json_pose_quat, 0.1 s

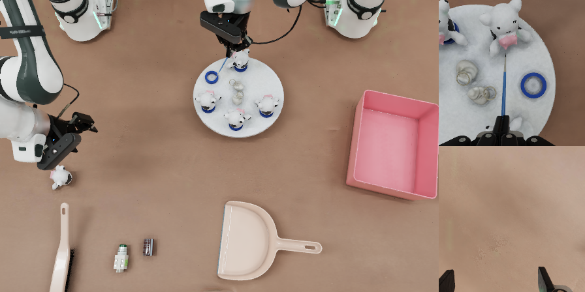R 536 -387 167, -16 26 -95, 60 -74 -31, 84. L 264 42 207, 16 -11 -98, -56 -83 0, 3. Camera 871 32 1047, -34 -2 -94, 0 100 -2
{"right": {"position": [0.536, -0.387, 0.167], "rotation": [0.153, -0.931, -0.329, 0.033], "gripper": 0.084}, "left": {"position": [0.264, 0.042, 0.207], "rotation": [0.030, 0.952, -0.289, 0.093], "gripper": 0.003}}

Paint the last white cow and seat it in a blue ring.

{"right": {"position": [0.561, -0.422, 0.148], "rotation": [0.184, -0.890, -0.417, -0.006], "gripper": 0.085}, "left": {"position": [0.246, 0.011, 0.208], "rotation": [0.015, 0.982, -0.160, 0.096], "gripper": 0.000}}
